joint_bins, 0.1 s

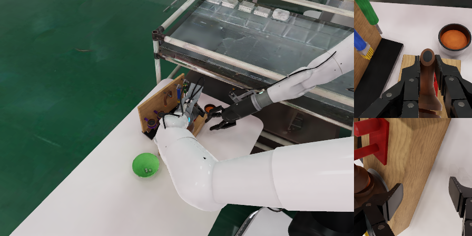R joints 51 -50 -81 78 -28 10 87, 439 -84 55, 57 47 -67, -61 -30 -73, 50. L joints -73 70 66 -45 67 40 -5, 517 -68 143, 31 -72 -62, -94 -33 -8, 16. Camera 135 486 928, 40 -46 -79, -75 -66 0

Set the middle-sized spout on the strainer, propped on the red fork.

128 128 128 128 128 128 128 137 129 128 127 129 128 128 129 31
